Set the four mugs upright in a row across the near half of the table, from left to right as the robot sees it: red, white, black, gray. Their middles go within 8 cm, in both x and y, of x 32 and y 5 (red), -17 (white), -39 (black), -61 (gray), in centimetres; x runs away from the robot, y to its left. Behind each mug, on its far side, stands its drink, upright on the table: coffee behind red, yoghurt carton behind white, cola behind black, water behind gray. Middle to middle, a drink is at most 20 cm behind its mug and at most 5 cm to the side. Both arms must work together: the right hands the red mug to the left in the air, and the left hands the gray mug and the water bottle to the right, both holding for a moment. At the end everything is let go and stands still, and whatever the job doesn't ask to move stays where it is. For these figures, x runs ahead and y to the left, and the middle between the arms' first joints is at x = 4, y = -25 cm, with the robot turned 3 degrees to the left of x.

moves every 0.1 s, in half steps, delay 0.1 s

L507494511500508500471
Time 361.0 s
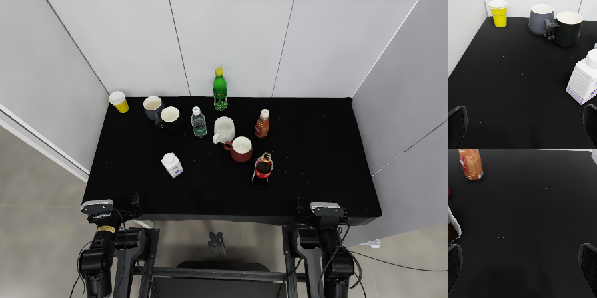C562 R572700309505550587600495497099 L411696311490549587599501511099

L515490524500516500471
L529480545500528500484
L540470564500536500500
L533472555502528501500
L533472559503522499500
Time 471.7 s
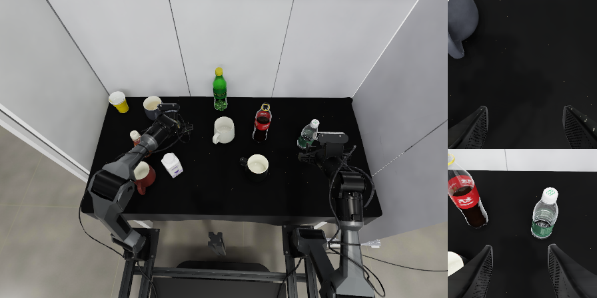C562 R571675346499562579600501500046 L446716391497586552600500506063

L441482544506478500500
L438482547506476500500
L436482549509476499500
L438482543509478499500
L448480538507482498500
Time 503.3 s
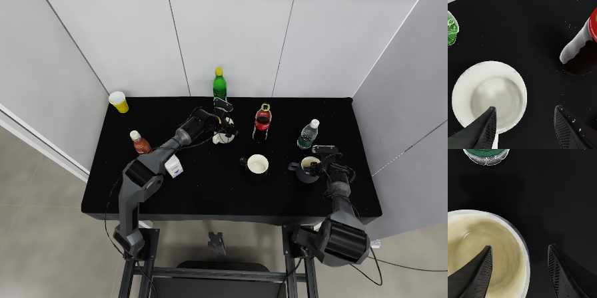C562 R592728349513587547599489492045 L500713389537583542582492444048

R497416478503500497500 L479552481487504515500
R500432487 L479552481485504514500
R501440492 L479552481485504514500
R504444495 L481548481487504515500
R505444497506500496500 L481548481487502515500
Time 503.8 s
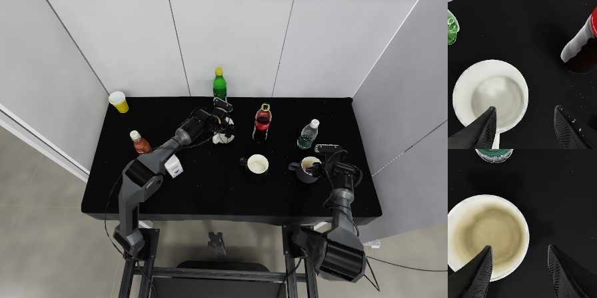C562 R590718345513588545599490492045 L500713389537583542582492443048

R504450499506500496500 L481548481485502514500
R506454500506500496500 L481548481485502514500
R506458500506500496500 L481548481487504515500
R506460502506500496500 L481548481487502515500
R506460502508500496500 L481548481487502515500
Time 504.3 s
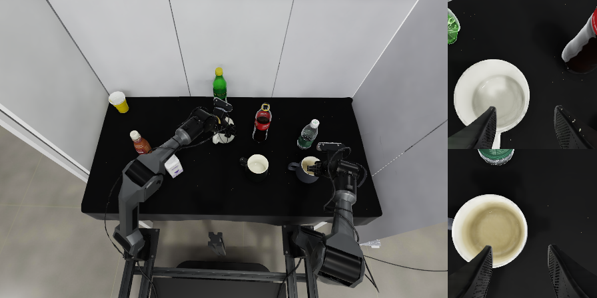C562 R590713343512589545599490492045 L500713389536583541582492443048

R506460502508500496500 L481548481485502514500
R508464502508500494500 L483548482486504512500
R507470504508500496500 L483548482487504513500
R506474506508500496500 L481548481487502515500
R506476506508498496500 L483548482487502515500
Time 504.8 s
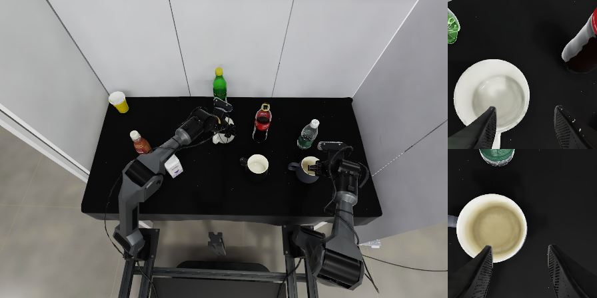C562 R590710343512589544599491492045 L500713389536583541582492443048

R506476508508498494500 L482548484487502513500
R506476508508500494500 L483548482486502512500
R506476508508500496500 L483548482487502513500
R508476507508500496500 L480548483487502515500
R508476507508500496500 L482548484487502515500
R508478509508500496500 L483546482487502513500
R506478508508500496500 L483546482487502513500
R506478508508500494500 L483546482487502513500
R506478508508500496500 L483546482487502513500
R508478507508500496500 L483548482487502513500
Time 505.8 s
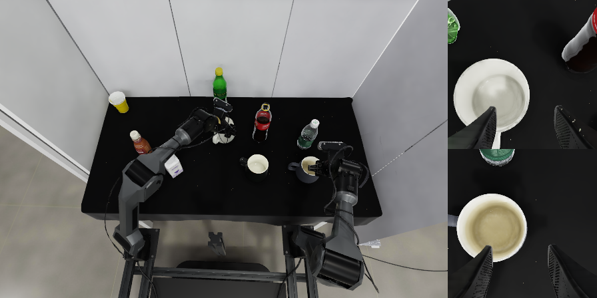C562 R590710343512589544599491492045 L499714388536584541582492443048

R508478507508500494500 L484540484487502513500
R506478508508498494500 L489530490491502510500
R506478508508500496500 L490522492494502506500
R508478507508500496500 L491516495496502505500
R508478507508500496500 L493514496496502505500
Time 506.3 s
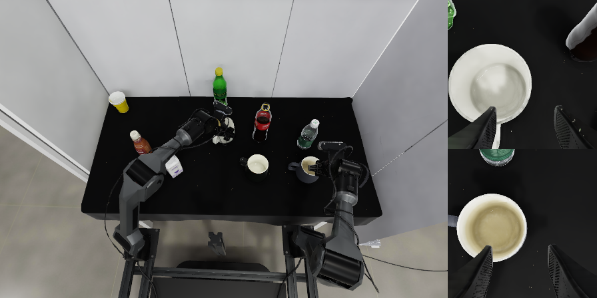C562 R590710343512589544599490492045 L498717387534586538582493443048

R508478509508500496500 L493514496496502505500
R506478508508498496500 L493514496496502505500
R506478508508498494500 L493514496496502505500
R508478509508500494500 L493512496496502505500
R508478509508500496500 L493512496496502505500
R508478509508500496500 L495510496
R508478509508500496500 L496508499
R506478508508500496500 L496508499
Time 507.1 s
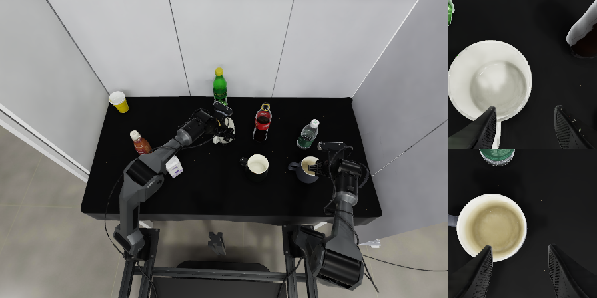C562 R590710343512589544599490492046 L498718387533587537582493443048

R506478508508500496500 L497508497
R506478508508500496500 L499506497
R506478508508500496500 L499506497
R506478508508500496500 L496506499
R508478509508500496500 L496506499
R508478507508500496500 L496506499
R508478509508500496500 L499506497
R506478508508500496500 L499506497
R506478508508500496500 L499506497
R506478508508500496500 L504496508501498498500
R506478508508500496500 L512486516504498495500
R508478509508500496500 L519510527504498495500
R508478509508500496500 L524532531
R506478508508500496500 L521540526
R506478508508500496500 L521538526
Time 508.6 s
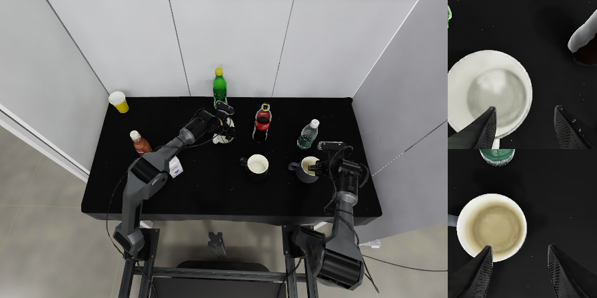C562 R590710343512589544599490492046 L501723390533587537582493443048

R506478508508500496500 L519528525
R508478509508500496500 L520522523506498496500
R508478509508500496500 L517520520
R508478509508500496500 L512512514
R506478508508500496500 L509512511
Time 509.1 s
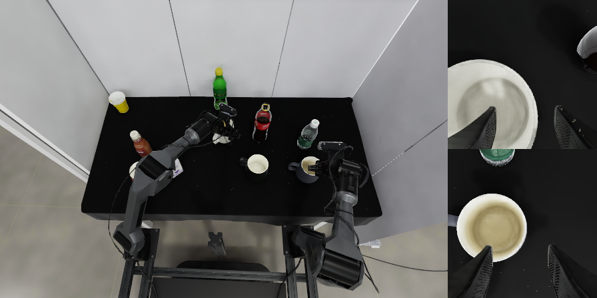C562 R590710343512589544599490492046 L503728393534586538582493443048

R506478508508500496500 L510512509
R504482506506500496500 L510516509
R504484506506500496500 L508518509
R504484506506500496500 L508520507
R507484504506500496500 L506520506
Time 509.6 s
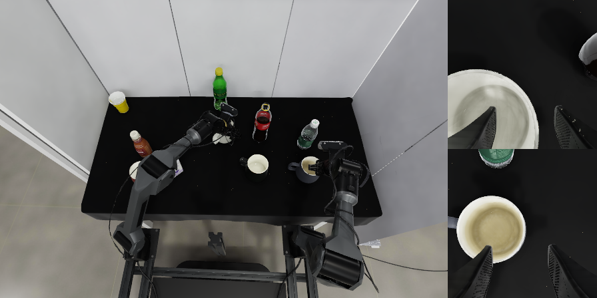C562 R590709343513588545599490492046 L504729395534585540582494443048

R505484504506500496500 L503518503497500501460
R507484504506500496500 L502516501497500501460
R504484506506500496500 L501512498497500501466
R504484506505500497500 L502514494496500501485
R504484506505498497500 L501516496497500501486
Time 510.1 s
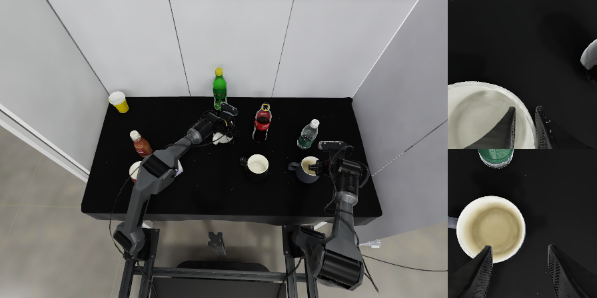C562 R590709343513588545599490491046 L505730396535585540582493443015

R507484504506498496500 L499516497497500501486
R505486504505498497500 L499516497497500501486
R505488504 L501516498
R505486504 L499516497
R503486505 L499516497
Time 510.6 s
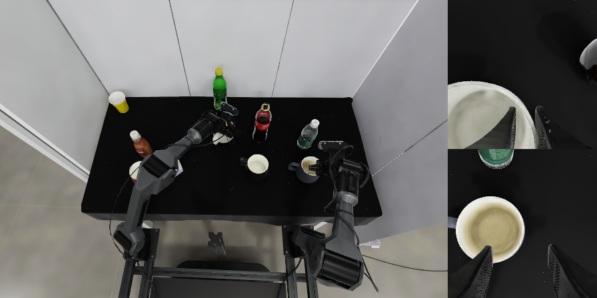C562 R590709343513588545599489493046 L505730396535585540582493444015

R503486505 L499516497
R503486505 L499516497
R503486505 L499516497
R503486505 L499514497
R503486505 L499514497
R503488503 L499514497
R501492503 L499514497
R501496503 L499514497
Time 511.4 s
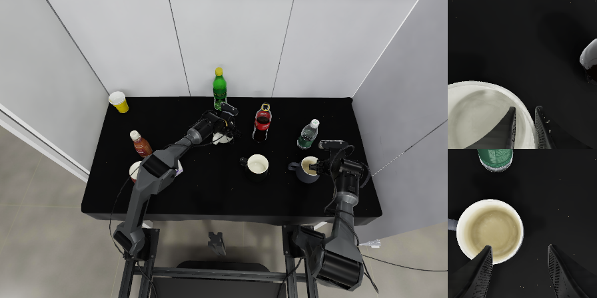C562 R590708343513587547599489492046 L505730396535585540582493444015

L499514497
L499512497
L499512497
L501512498
L499514497
R490492486508504501540 L503496505503500499490
R478488472516508501540 L507478511506500496490
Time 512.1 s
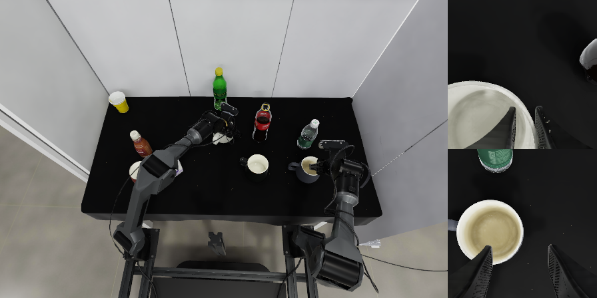C562 R590707343514587548599489492060 L505730396535585540582493444015

R463486452524508504538 L510450516511500493490
R453488443527508507519 L514422521516500488490
R461492452522506505507 L514416521516500488488
R460492453522502505500 L508404494514504490490
R459492451522498505500 L504390470511506491490
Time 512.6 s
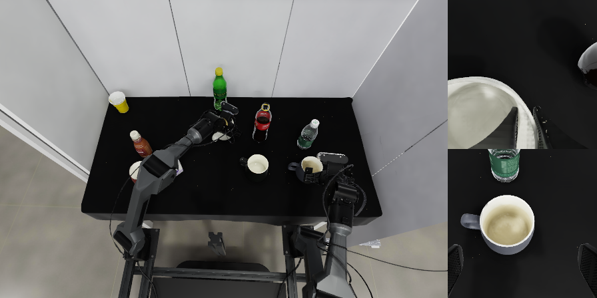C562 R582701334515575564599493485098 L506728397536584541582492444011

R462496450520496504500 L502382454511508491490
R464498448517492506500 L503392438511510491490
R464498448517490506500 L506410424511512491490
R463500452515488505500 L506426424511512493490
R476506469507490504500 L501434427511512491490
